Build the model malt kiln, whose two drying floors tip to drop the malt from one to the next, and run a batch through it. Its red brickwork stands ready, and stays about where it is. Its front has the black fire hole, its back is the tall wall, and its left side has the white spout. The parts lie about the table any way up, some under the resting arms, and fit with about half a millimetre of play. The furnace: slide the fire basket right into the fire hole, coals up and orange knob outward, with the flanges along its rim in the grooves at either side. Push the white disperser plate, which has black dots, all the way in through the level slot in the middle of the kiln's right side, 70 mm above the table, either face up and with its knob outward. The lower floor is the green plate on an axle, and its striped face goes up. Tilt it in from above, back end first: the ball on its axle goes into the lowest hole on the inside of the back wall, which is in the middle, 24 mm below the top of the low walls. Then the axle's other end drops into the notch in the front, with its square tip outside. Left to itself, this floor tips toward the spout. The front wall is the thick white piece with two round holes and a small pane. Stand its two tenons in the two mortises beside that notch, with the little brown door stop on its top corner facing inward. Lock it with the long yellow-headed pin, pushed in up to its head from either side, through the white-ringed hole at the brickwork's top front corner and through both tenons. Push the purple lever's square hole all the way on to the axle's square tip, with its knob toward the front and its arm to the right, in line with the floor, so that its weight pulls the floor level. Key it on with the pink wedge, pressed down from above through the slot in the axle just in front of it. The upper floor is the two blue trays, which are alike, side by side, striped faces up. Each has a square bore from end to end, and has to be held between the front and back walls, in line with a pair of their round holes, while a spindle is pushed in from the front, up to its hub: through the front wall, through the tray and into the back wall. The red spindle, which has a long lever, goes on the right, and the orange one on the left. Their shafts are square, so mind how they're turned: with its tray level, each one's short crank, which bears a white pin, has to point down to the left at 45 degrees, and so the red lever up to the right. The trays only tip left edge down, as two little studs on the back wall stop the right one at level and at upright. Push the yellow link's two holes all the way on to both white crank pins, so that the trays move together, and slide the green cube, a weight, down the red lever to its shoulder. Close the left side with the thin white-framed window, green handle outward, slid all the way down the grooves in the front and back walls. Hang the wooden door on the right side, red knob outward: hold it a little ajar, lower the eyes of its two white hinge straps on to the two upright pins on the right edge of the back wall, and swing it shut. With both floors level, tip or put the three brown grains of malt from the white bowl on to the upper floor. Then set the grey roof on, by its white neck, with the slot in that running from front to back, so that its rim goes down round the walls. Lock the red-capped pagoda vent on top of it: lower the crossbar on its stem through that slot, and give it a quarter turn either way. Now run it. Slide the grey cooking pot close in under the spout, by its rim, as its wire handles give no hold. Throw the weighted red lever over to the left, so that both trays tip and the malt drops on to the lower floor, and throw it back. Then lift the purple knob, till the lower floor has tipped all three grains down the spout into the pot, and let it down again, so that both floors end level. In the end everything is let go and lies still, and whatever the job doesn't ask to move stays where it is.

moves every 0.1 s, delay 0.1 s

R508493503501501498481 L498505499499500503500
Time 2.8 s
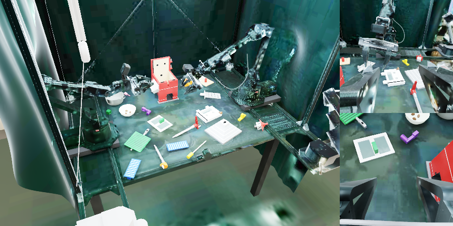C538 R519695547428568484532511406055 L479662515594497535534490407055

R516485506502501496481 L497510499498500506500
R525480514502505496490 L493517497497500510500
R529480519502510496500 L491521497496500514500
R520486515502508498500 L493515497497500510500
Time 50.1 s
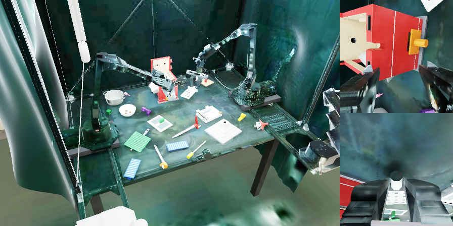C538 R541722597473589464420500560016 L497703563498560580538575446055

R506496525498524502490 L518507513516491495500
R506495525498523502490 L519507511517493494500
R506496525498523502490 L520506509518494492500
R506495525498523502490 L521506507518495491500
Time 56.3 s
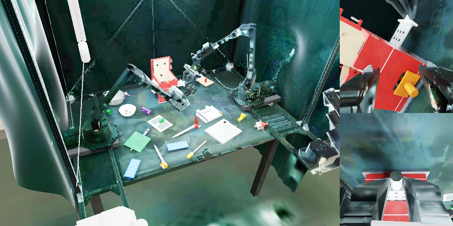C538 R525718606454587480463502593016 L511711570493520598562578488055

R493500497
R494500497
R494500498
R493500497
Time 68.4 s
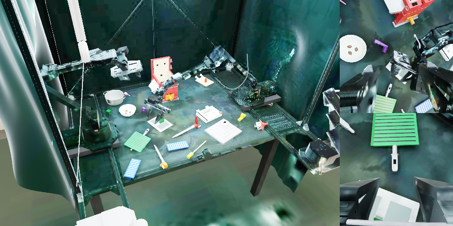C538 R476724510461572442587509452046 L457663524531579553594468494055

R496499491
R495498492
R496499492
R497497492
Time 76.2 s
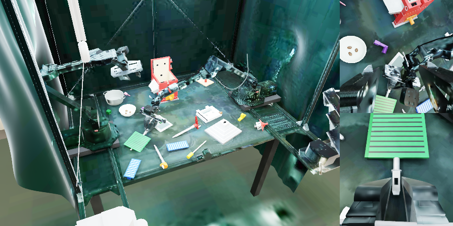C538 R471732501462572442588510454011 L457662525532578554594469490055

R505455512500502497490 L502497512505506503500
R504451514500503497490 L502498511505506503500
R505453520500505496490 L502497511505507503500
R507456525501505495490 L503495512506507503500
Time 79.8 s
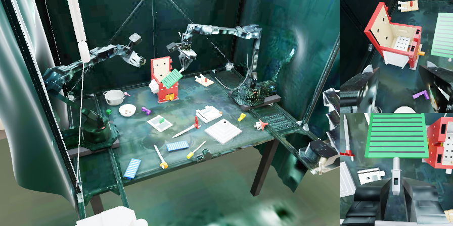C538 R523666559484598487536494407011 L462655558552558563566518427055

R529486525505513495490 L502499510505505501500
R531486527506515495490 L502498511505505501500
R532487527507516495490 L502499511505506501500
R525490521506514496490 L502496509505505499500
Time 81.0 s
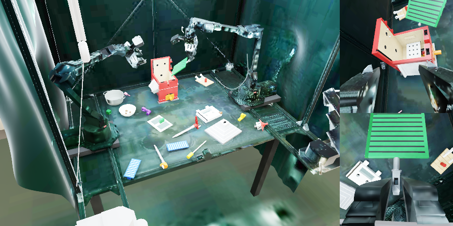C538 R529662573500599517475516405011 L464659572563551558539544419055

R469513496511519500490 L503508513505506499500
R470514495511518501490 L502512512505506499500
R470514494512518503490 L502518511504506500500
R471515493512518503490 L502520511504505500500
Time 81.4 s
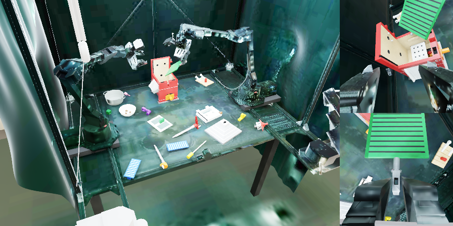C538 R519666572505596528453527416011 L465663577568548556529552420055

R472515492512518504490 L502522510504506500500
R474516492512518505490 L502523511504506500500
R475516491513518506490 L501524511504506500500
R477517490513518507490 L502524511504506500500
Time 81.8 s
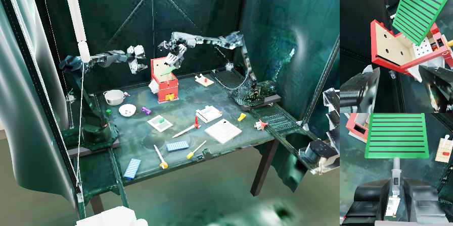C538 R511672569508592539434534433011 L466672582571547553519560422055

R479518491512516507490 L502522510504506499500
R482517493511514507490 L501519508503505499500
R485514495509511505490 L500514505502503498500
R489511500506506504490 L500509503501502498500
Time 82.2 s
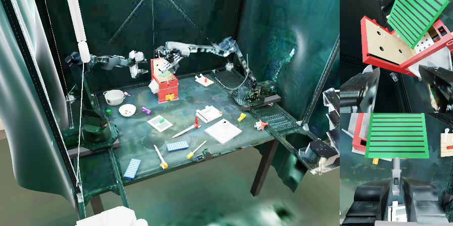C538 R505679567510587548421536450011 L466680586574546550511565425055

R493510503504503502490 L501505502
R494508505503502502490 L501503500500500498500
R496510506503502501490 L501501500501501498500
R497510506503502501490 L500501500
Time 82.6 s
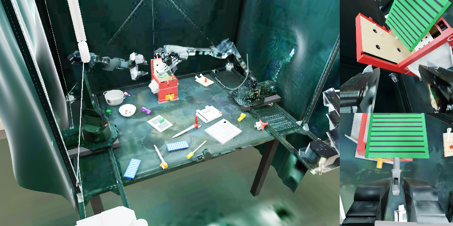C538 R503681567509587549420535452011 L467682587574545549509566425055

R497510507503502500490 L499501500
R497509508502502500490 L500501500500500498500
R498508508502502500490
R498506508502502500490 L500498499
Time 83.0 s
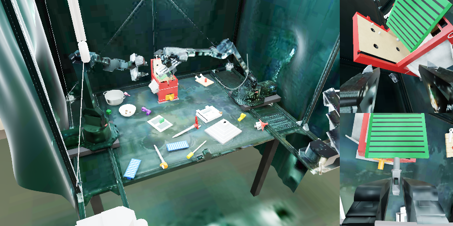C538 R502683567508587549420535452011 L467684588575545548508567426055

R499504507502502500490 L500496498
R499503506502502500490 L500496498
R499503505502502500490 L500495498
R499502505502502500490 L500495498
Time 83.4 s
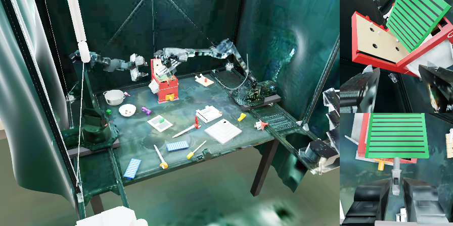C538 R502684567508586550419535452011 L467684588575545548508566426055

R499502505 L499496498
R499500504 L500496498
R499499502 L500496499
L500497499
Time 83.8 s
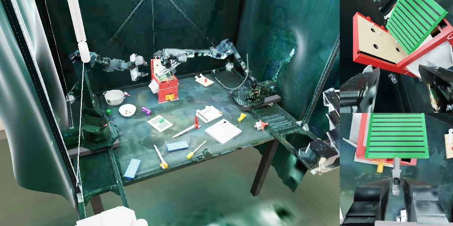C538 R502685569510586551419536454011 L467684587575544549509566426055

hold
hold
hold
hold
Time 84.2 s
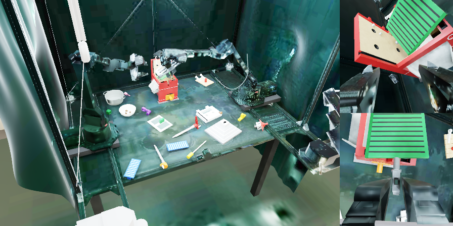C538 R502685569509586551419536454011 L467683587575544549509566426055

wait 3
R500504501
R500507502500500501490
R500508502
R501509503499500501490
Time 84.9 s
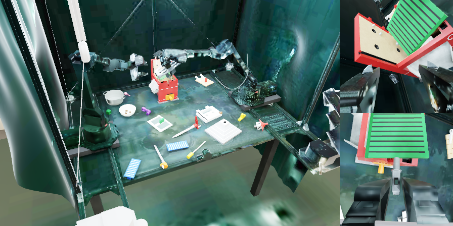C538 R501686569508586551418535454011 L467683587575544549509566426055

R502508504
R502506504
R503502502498502505490
R503502501497503508490
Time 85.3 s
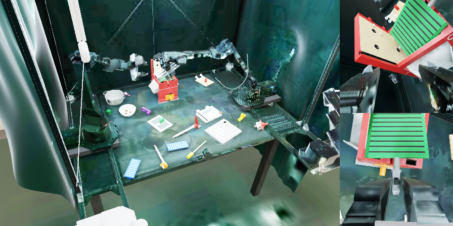C538 R501690570507586551417533455011 L467683587575544549509566426055

R503501499497502509490
R503501499497502509490
R503501499497503510490
R503501499497503510490
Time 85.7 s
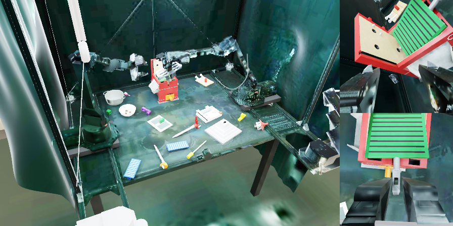C538 R501691570499588548412522458011 L467683587575544549509566426055

R503501499497502510490
R503500499497502510490
R502500500498502510490
R502500500498502510490
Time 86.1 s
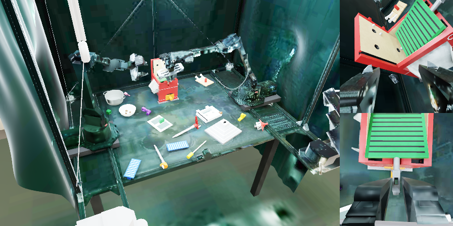C538 R501693570491588546408510461011 L467683587575544549509566426055

R502500500498502510490
R502500499498502510490
R503498499499501507490
R503497499499500503490
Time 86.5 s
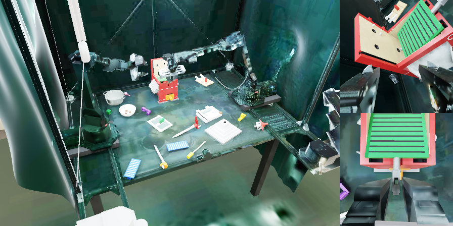C538 R501694570483588544406499465011 L467683587575544549509566426055

R503497499
R504497499
R504497499
R503497498
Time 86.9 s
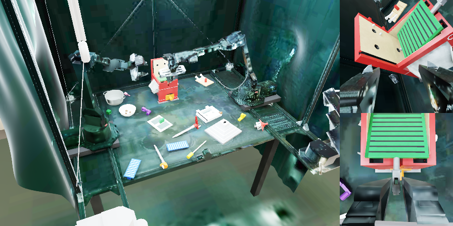C538 R501694570482588544406499465011 L467683587575544549509566426055

R503499498
R502500499
hold
hold
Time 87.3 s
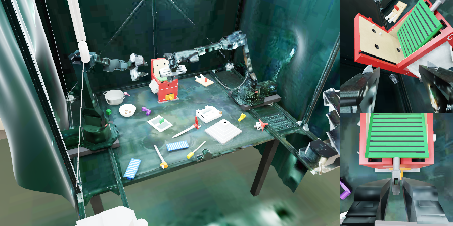C538 R501693570482588544406498465011 L467683587575544549509566426055

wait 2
R499500502
R499500505501499500490
R499499504
R499499504
R499499504
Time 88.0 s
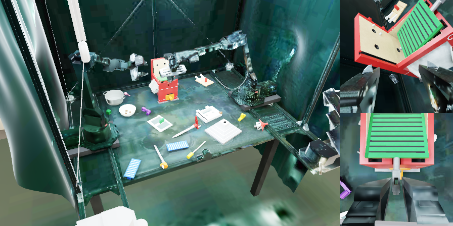C538 R501693570481588544407498464011 L467683587575544549509566426055

R499499504
R499499504
R499499504
R499499504
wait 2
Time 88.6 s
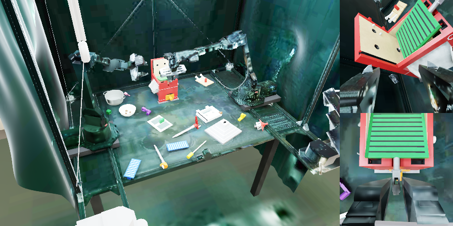C538 R501693571482588544407499464011 L467683587575544549509566426055

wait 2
R500500500
R499499502
R499500503
R499500504
R498499503
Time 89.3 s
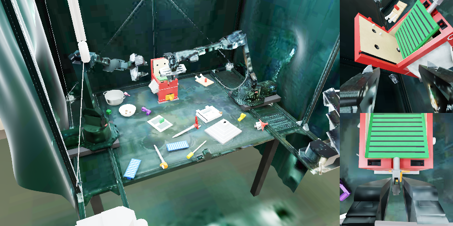C538 R501693572482588544407499464011 L467683587575544549509566426055

R498499503
R498500503
R498500503
R498500503
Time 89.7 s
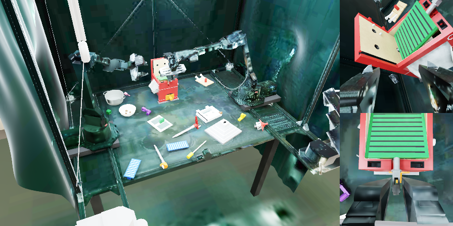C538 R501693572481588544407499463011 L467683587575544549509566426055

R499499503
R499500503
R499500503
R499500502
R499499502
R499499502
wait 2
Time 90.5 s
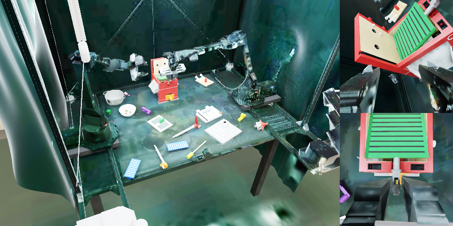C538 R500693573481588544407499463011 L467683587575544549509566426055

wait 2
R500501499
R500502497501500501490
R500503498
R500503497
R501504496502499500490
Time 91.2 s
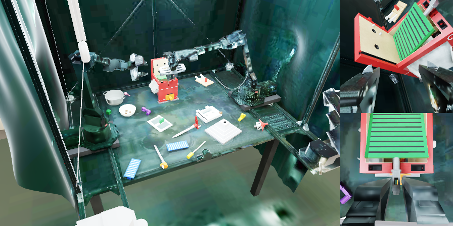C538 R500693573481587544407498464011 L467683587575544549509566426055

R502505495
R502507495503499500490
R502508495504499500490
R503509496504499500490
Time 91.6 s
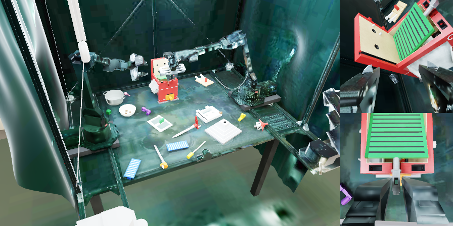C538 R500693573480586546406497465011 L467683587575544549509566426055

R503510495504498500490
R503511496504498500490
R503511495504498500490
R502508495503498499490
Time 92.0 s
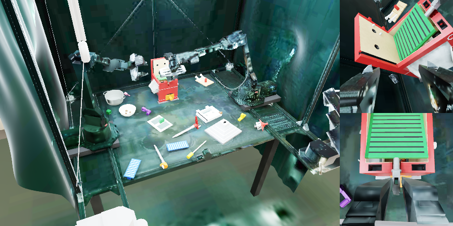C538 R500694573478584549407496465011 L467683587575544549509566426055

R502507495
R502507495
R502507496
R502507496
R502507496
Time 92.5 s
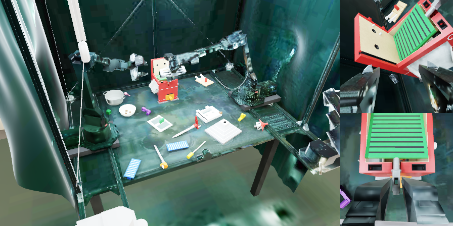C538 R500694573478584550407497464011 L467683587575544549509566426055

R502506497
R501504496
R501504496
R501503497
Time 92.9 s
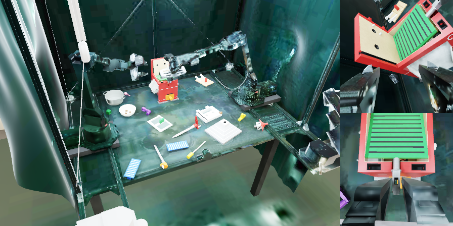C538 R500695573478583551407498463011 L467683587575544549509566426055

R501503497
R501502498
R501501498
hold
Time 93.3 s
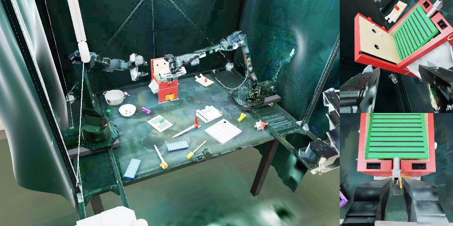C538 R501696573478583551407498463011 L467683587575544549509566426055

hold
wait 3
R500501501
R500501500502500501490
R500502500
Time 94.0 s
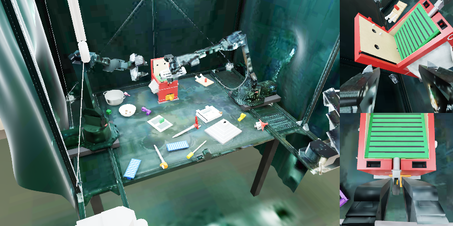C538 R501696572478583551407498463011 L467683587575544549509566426055

R500502500
R500503501502501501490
R500503501
R499504501503501501490
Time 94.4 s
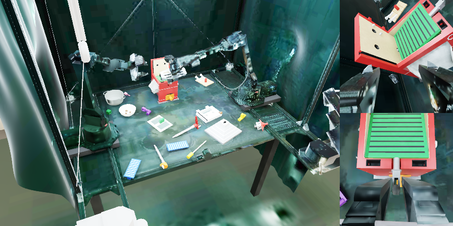C538 R501696572477582552407498463011 L467683587575544549509566426055

R500506501503501501490
R500506501503500501490
R500508501503500501490
R500500500500500500490
